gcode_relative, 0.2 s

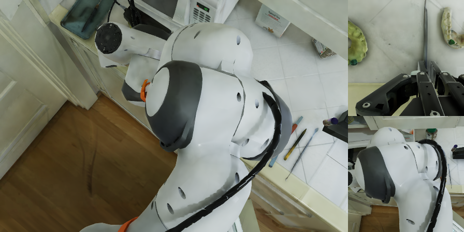R 563 -120 20, 21 -25 -95, -77 -64 0, 12. Camera 109 -94 1107, 23 -5 -97, -23 -97 0

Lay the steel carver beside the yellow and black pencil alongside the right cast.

G91 G1 X-9.7 Y-1.0 Z19.0 A1.1 B-0.4 C-0.6 S11.6
